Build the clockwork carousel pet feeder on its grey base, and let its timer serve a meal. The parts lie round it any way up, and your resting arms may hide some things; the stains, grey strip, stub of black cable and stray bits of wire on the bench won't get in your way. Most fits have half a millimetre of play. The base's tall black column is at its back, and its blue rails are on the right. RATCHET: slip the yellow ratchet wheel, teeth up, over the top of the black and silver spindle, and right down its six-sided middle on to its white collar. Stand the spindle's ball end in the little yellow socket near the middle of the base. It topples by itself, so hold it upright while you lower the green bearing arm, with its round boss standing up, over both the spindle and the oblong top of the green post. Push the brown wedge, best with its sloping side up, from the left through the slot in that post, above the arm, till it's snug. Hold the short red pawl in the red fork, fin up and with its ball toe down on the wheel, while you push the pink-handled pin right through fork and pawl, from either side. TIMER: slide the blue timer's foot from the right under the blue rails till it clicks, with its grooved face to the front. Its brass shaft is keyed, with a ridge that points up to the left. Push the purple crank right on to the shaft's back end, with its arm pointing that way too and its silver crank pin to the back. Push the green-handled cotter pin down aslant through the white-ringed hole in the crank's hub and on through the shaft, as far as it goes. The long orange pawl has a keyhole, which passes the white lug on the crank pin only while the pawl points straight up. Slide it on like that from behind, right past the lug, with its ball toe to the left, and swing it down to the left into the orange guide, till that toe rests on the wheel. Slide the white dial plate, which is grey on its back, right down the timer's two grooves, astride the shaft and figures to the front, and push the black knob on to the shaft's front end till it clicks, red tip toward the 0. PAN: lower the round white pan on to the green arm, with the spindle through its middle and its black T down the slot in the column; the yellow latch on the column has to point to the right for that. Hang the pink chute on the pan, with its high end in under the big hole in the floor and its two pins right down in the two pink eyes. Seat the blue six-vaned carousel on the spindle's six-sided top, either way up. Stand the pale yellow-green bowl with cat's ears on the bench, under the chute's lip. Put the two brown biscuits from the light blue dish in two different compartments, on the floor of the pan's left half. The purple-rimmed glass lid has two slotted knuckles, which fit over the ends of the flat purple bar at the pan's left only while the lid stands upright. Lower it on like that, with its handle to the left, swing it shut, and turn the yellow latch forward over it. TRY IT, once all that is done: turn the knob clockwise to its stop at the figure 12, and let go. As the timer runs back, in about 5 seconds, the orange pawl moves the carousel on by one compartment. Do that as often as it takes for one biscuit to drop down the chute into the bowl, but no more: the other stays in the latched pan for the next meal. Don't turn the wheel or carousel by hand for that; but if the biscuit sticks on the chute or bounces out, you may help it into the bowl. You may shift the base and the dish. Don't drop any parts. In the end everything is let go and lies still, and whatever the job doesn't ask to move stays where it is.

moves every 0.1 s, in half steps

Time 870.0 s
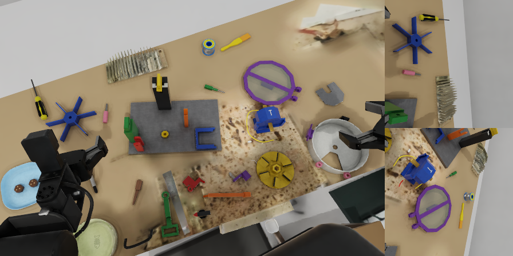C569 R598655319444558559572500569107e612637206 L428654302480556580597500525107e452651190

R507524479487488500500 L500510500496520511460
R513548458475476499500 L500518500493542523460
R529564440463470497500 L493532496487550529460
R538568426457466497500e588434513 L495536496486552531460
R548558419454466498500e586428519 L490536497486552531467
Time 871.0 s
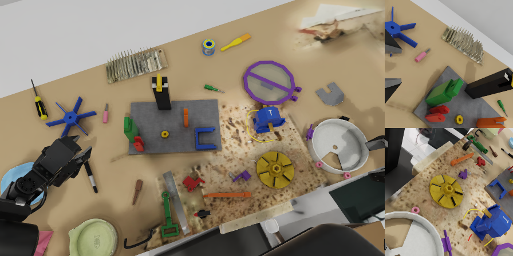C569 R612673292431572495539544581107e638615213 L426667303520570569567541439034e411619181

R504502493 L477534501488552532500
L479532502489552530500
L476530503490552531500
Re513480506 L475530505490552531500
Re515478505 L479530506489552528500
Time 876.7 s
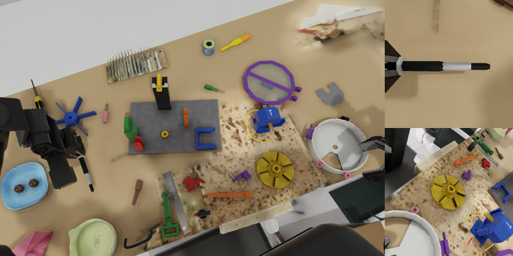C569 R609675294433573492533540586088e642610217 L415689303507600505411509455011e418608236

R412540533524454503460 L541460496492478451490
R403540530528450505468 L563456492487476448490
R401536522528448505481 L586460487483474447490
R403532514528446505491 L600460483480474450490e498544472
R408526505527446506500 L613470474476474449490e466560420
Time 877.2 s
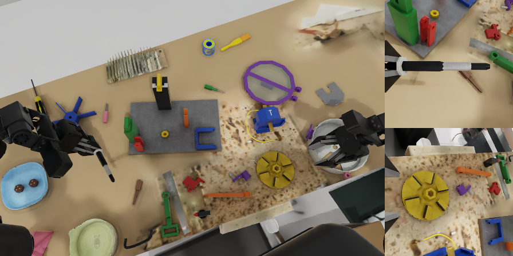C569 R585685300437575480487515598047e642615232 L433677303549587502434539436011e422609241

R413524498525446506500 L632472453465474443490e457558403
R432520491520454504500 L651474445459474437490e467552410
R447514490518462503500 L646480447459480443490
R473508494510480503500 L623488461465482451490
R490502499 L610488471466480454490
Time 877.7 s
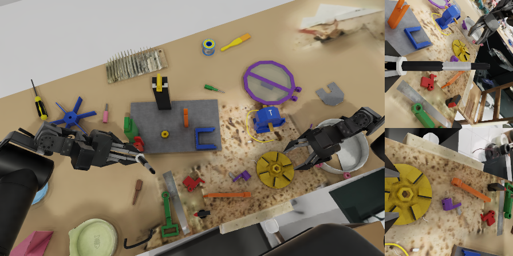C569 R572688298442577473457500590047e641617242 L466670295585553496472538412011e417619224

L596498473464480455490
L589504475462482455490
L574514479462482455490
L562518484462482455490
L539528489463484459490
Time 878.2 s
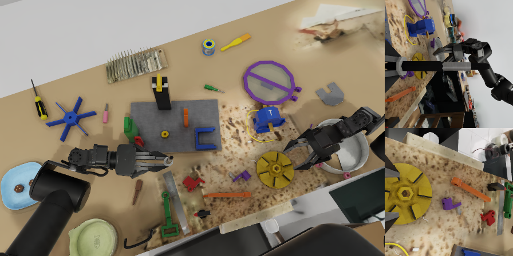C569 R572688298442577472457500590047e641618242 L485670291599512501500511401011e422629218

L524532491467488465490
L509520497483492482490
L505510497495496496490e511514491
L499500502e506508494
hold
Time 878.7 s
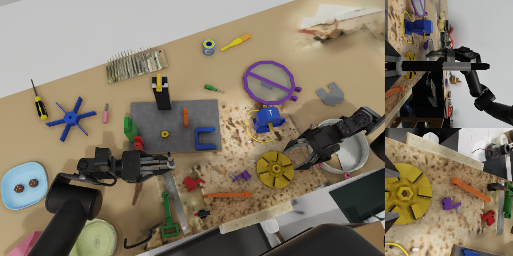C569 R572688298442577472457500590047e641618242 L486674291600501506506500400011e427635216

hold
L503502499
L503502499
hold
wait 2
R492512493
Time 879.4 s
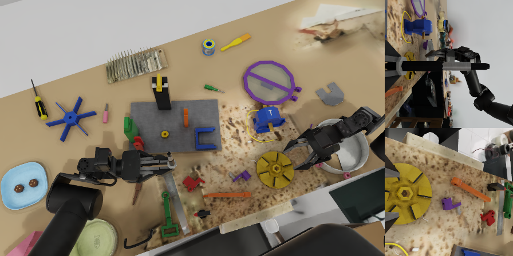C569 R572689298442577472457500590047e641618242 L486674291600501506506500400011e428635216

R485522489
R479528487
R474530488498500499500
R474532488
R474530488
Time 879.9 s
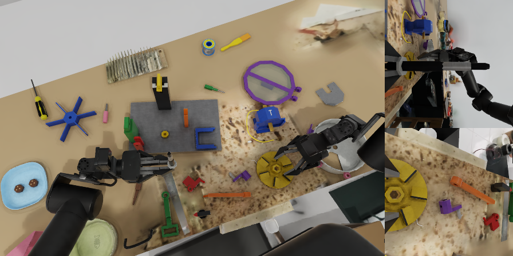C569 R566696295443577472456501590047e639621243 L486674291600501506506500400011e428635216

R480524490
R483518493
R490510497
R496504499
hold
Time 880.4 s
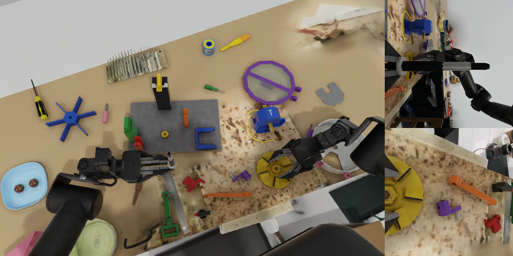C569 R564699294443577471456501590047e637623243 L486674291600501506506500400011e428635216

hold
R498500499500500500460
R498500499500500500460
R498500499500500500466
R498502499500500500477
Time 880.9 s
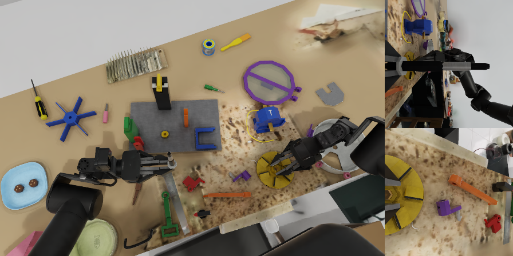C569 R564699294443577471456501590024e637623243 L486674291600501506506500400011e428635216

R498502499500500500477
R500500500500500500477
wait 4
R501484498
R500468500
R500448500
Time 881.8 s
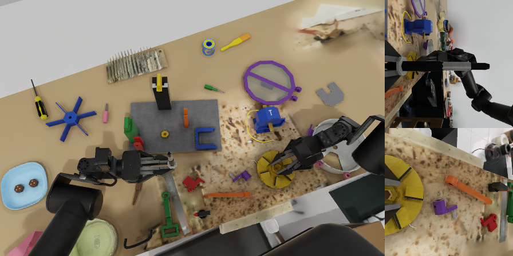C569 R564695293443577471457501590024e638622242 L486674291600501506506500400011e428635216

R500434500
R500458500
R500486500
hold
hold
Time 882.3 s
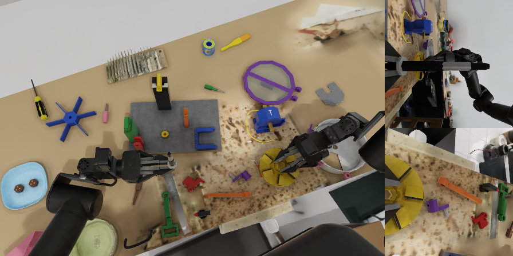C569 R564688294443577472456501590024e640620240 L486674291600501506506500400011e427635215

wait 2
R502476513502516520490 L501500509500484500490
R504454528503530539490 L500500519500466500490
R504442535499540544490 L496500534498454499490
R494432538498542546490 L496500553500448500490
R475420540495544544490 L499498556501446498490
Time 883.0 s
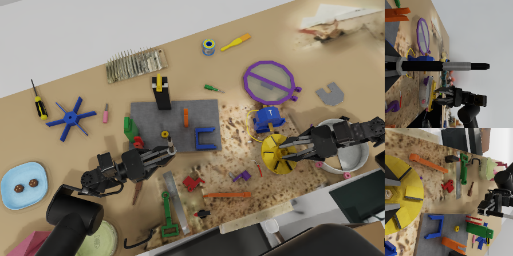C569 R562673301414551493487491599024e636624228 L486674302590501543543500410011e424635207

R462412541489544543490 L500498554501448498490
R444404537486538538490 L501500532500458500490
R435404534482534532490 L500496515500466500490
R423402531480528523490 L499498502500482500490
R418404529479524519490 L503498497e506508487
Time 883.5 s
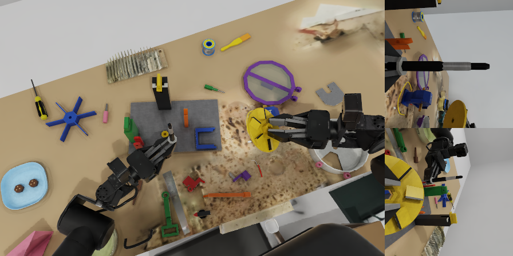C569 R546650311405526518521511597024e629630223 L486674308573502568568500427011e424637201

R409406522481518513490e471538533 Le506506494
R406412521481514507490
R398412517482510498490
R395416515483506495490
R390420512490500486490
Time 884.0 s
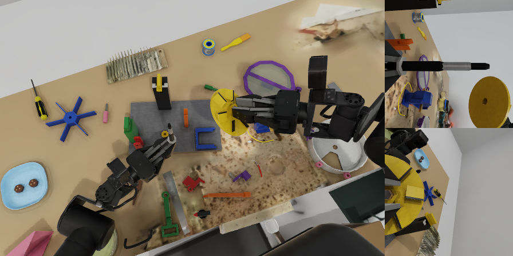C569 R521632315409533523534531589024e618640244 L485674308573501568568500427011e425637200

R386424510491498481490
R379432506498494472490
R368444501501488465490e440404718
R369488484506484441490e473352722
R370522474514482423490e449322719
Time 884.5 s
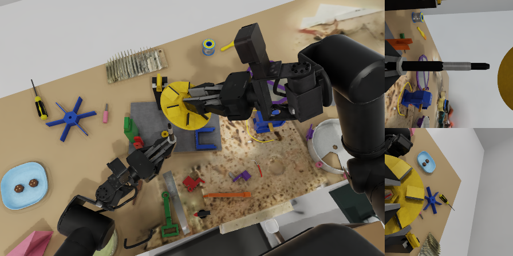C569 R495622313416552517534526591024e596635282 L486674308573501568568501427011e425637200

R403564470521484419490e434340670
R437590472530488424490e427368620
R471564485524492451490e451422562
R491520495509496484490
R497498503
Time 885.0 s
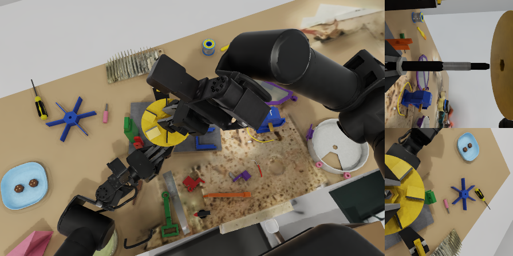C569 R484633308440577520532500595024e586615303 L486674308573501568568501427011e425637200

hold
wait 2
R502508501499498502490
R506518502499496504490
R506522500
R504522499e523492501
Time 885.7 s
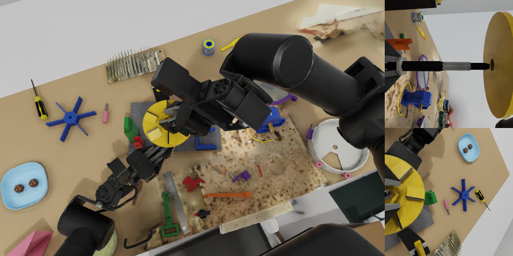C569 R485636308438576519531501595024e588618301 L486674308573501568568500427011e425637200

R503522499e524486503
R505524504
R500526500
R501530498
R501530498e516500497
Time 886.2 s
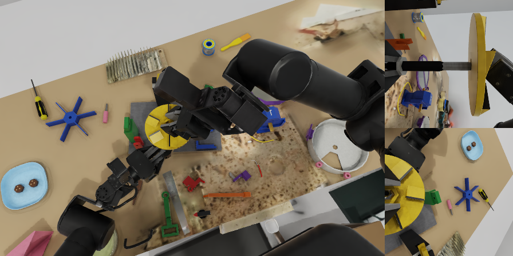C569 R485643309438576519531501595024e591618300 L486674308573501568568500427011e425637200

R501530496e517496499
R503530499
R501530498
R501520498
R503508499
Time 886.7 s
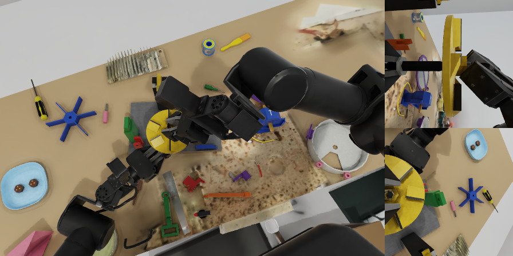C569 R485649308438576519530501595024e593619299 L485674308573501568568500427011e425637200

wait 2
R502502501
R502504501
R500510500
R500514500
R501514498e506496502
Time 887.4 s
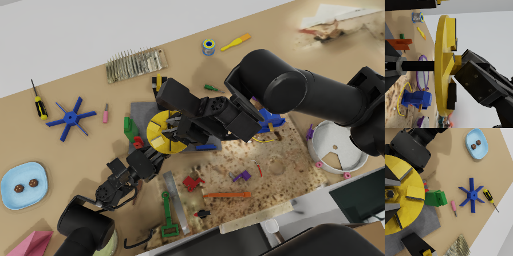C569 R485651308438576519531501595024e594620298 L486674308573501568568501427011e425637200

R502514501e508494502
R501512503
R500512500
R500510500
R502506501
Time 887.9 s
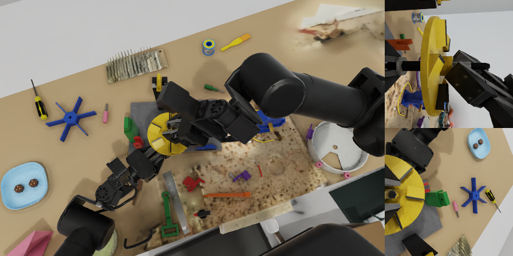C569 R485653308438576519531501595024e595620298 L485674308573501568568500427011e425637200

hold
hold
hold
R500512500
R500524500
R500530500
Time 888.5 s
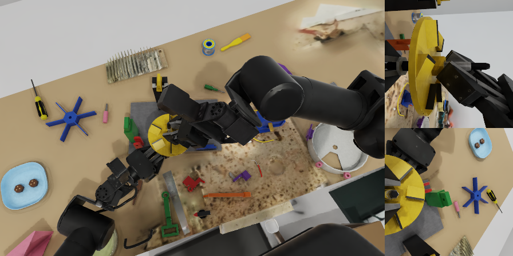C569 R485656308438576519530501595024e596621297 L485674308573501568568500427011e425637200

R500530500
R500530500
R501532498
R501526498
R500520500
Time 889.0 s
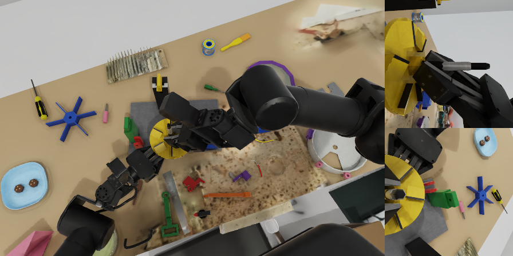C569 R485663308438576519531501595024e597623295 L485674308573501568568501427011e425637200

R500510500
hold
hold
hold
R500500500500500500515
R500500500500500500515
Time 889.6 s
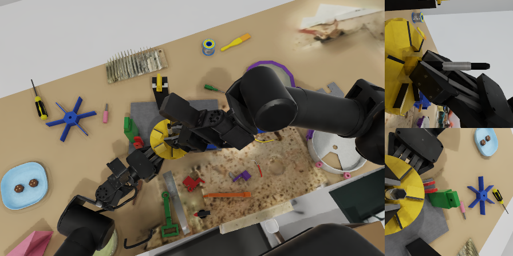C569 R485664308438576519531501595030e597623295 L486674308573501568568501427011e425637200

R500500500500500500512
hold
hold
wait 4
R508490496
R516480495
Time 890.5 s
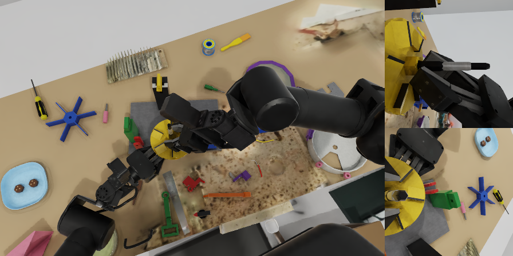C569 R486663307438576519531501595037e598623295 L486674308573501568568500427011e425637200

R522470496
R526466496
R515478498
R504490501
hold
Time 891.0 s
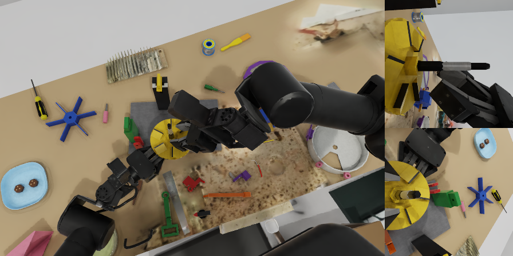C569 R490658306438576519531501595037e602621294 L486674308573501568568501427011e425637200

hold
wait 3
R504496501505500518491
R506494500510500535491
R523506486512500542493
R525510481514500550500
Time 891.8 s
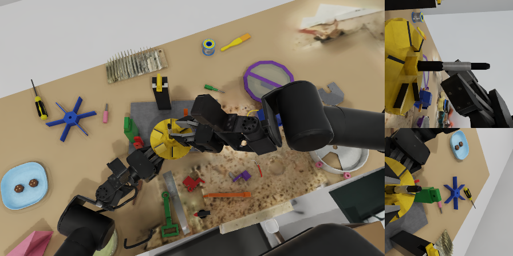C569 R490654309419553527531499595028e616621286 L486674308573501568568501427011e425637200

R524520476508500540500
R520526477504500528500
R509516490502500515500
R506518494
R501504498
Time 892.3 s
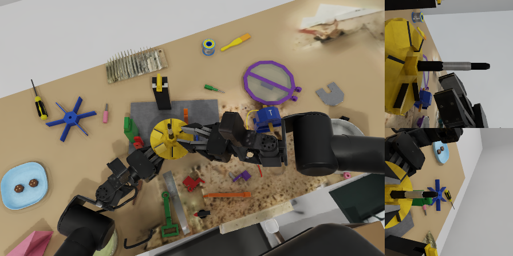C569 R493656306411536528531501595028e625622276 L486674308573501568568501427011e425637200

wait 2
R489510503
R475516507501498498500
R466516508
R465512512
R472512508
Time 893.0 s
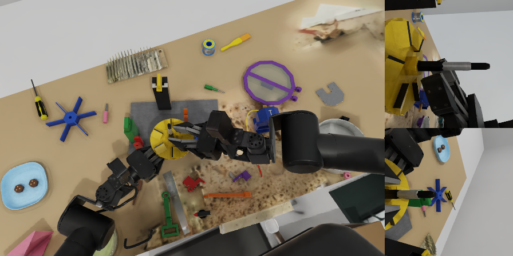C569 R487660308411537528530500595028e620626277 L486674308573501568568501427011e425637200

R477510506
R487506502
R494502500
hold
hold
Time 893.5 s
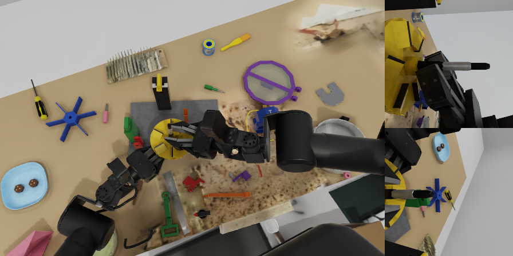C569 R484661308411537528530500595028e617628278 L486674308573501568568501427011e425637200

R499500497500500500472
R499500497500500500472
R500500500500500500485
R500500500500500500487
R500500500500500500487
R500500500500500500487
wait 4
L500500500500500500514
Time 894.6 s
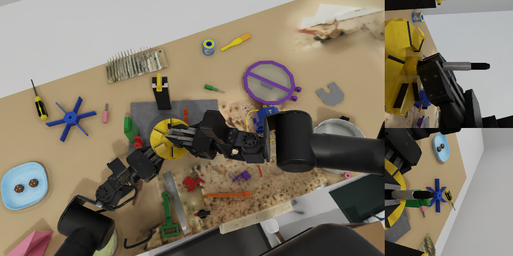C569 R484661308411537528530501595013e617628278 L486674308573501568568500427012e425637200

L500500500500500500514
L500500500500500500511
hold
hold
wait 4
L487500490
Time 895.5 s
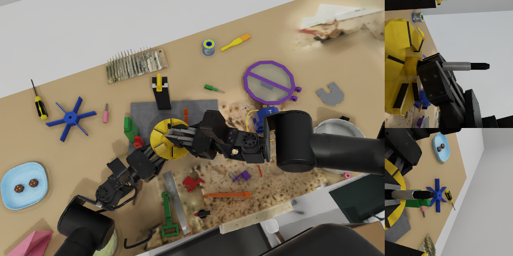C569 R484661308411537528530500595013e617628278 L485674308573501568568500427023e425637199

L476500478
L461500465
L457502457
L450504451
L448502446
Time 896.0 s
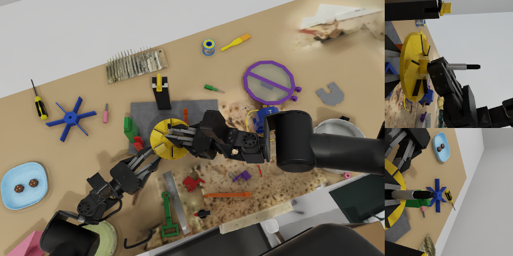C569 R484661308411537528530500595013e617628278 L474673298573501568568501427023e420633193

L466504466
L491504489
hold
hold
R487504521500514500490 L501502496492484487513
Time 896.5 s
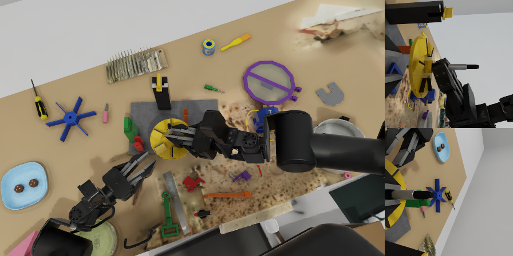C569 R484661309412537530532500595013e616629278 L471673296571500571570499429025e419631189

R476508543499526502490 L502502492486466477513
R466506550499532502490 L511508472477460474509
R467508559500536500490 L514508462471458472500
R469502545498530499490 L520508450464460474500
R475502534498524499490e447534483 L527510441457464476500
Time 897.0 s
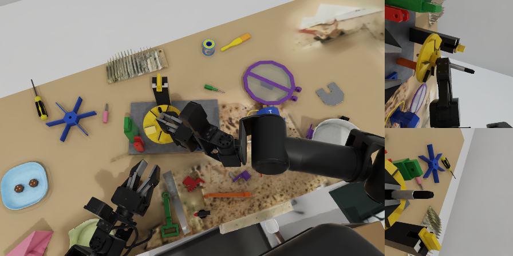C569 R477664322424538553558500582013e604637276 L472674290539509592588467466036e418628177

R484498518500512500490e469522486 L527508433453470483500
R494498505 L528510429450474486500
L531510428446480492500
L531512428442484497500
L529512434442490505500
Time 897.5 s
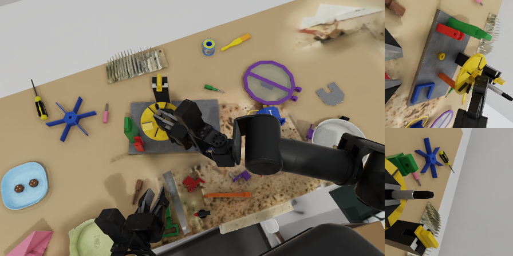C569 R476664323426539556560500580013e601640275 L477679272519553583589456508036e413618171

L528514437443494509500e494492505
L521512452447500517500e500514519
L518514462448504519500
L513514479453510523500
L510518488456514528500
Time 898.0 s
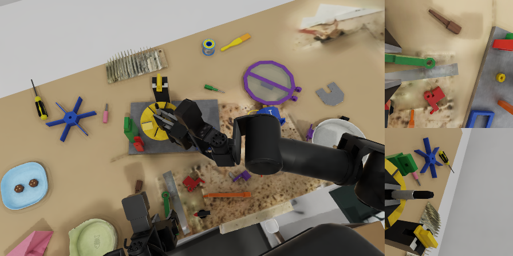C569 R476663323426538556560500580013e601640275 L482686258505590543596483524036e414624179

L503520503462516528500
L503522509468518523500
L498514512483510514500
L501504511
hold
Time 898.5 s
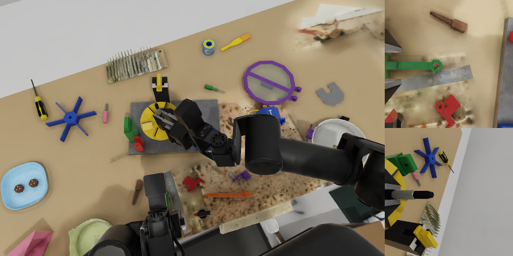C569 R476663323426538556560500580013e600640275 L482689258496597525599500517036e419632193

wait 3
L499514504
L498526508
L497534510
L500538508502500501500
L500540508
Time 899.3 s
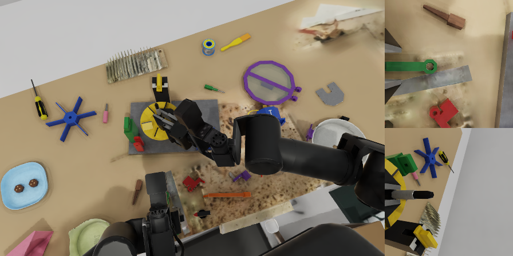C569 R476663323426538556560500580013e600640275 L481697261495596527599500517036e421633193

L501540504e503504509
L499530504e501500511
L498522506
L499512504
hold
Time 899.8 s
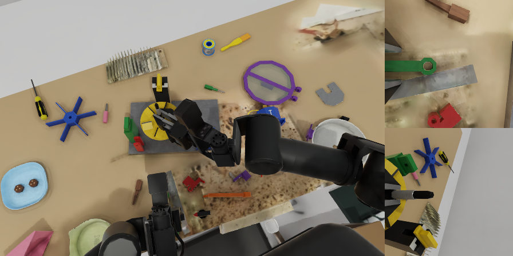C569 R476663323426538556560500580013e600640275 L481703262496596526599500517036e421634194

hold
hold
L499500502500500500464
L499500502500500500464
L500500500500500500477
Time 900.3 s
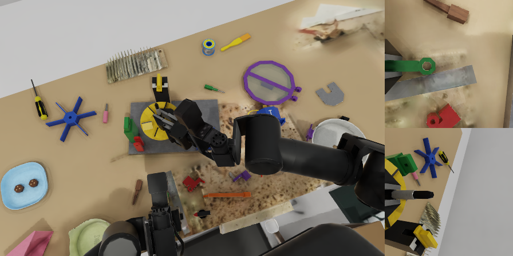C569 R476663323426538556560500580013e600640275 L481703262495596526599500517014e421634195

L502500501500500500487
L502500501500500500487
L500500500500500500487
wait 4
L500484500
L500468500
L501444503
L499432502
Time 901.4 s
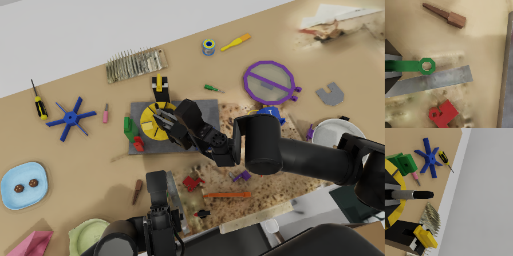C569 R476663323426538556560500580013e600640275 L481695261495597525599500517014e420633195

L501456504
L501486504
hold
hold
R500510500 L476480503500522500490
R500520500 L452460506500546500490
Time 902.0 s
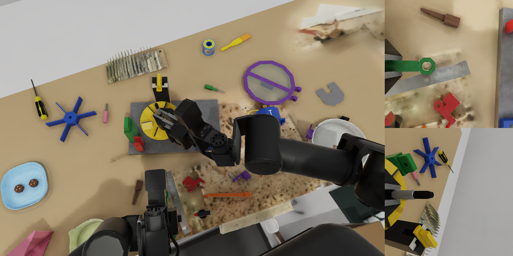C569 R476664324426538556560500580013e600640274 L479689261500597525600499504014e416628197

R501520498 L427434540503554503490
R501510498 L428420563503558503490
R500520500 L430412589507556504490
R500536500 L439412596506554502490
R501550496 L451414604504550501490
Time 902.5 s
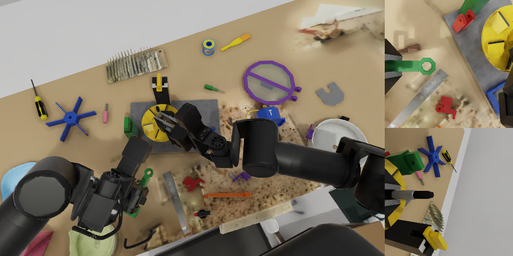C569 R476670324426538556560500580013e600641273 L464671277513597522588499452014e408612212

R501550496 L455414610506548502490
R501550496 L471418614506550500490e490394579
R501552496 L467414620503560503490e484348571
R501532498e493512481 L476408639503576503490e497326577
R503514499e498508487 L476398658503592505490e514322584
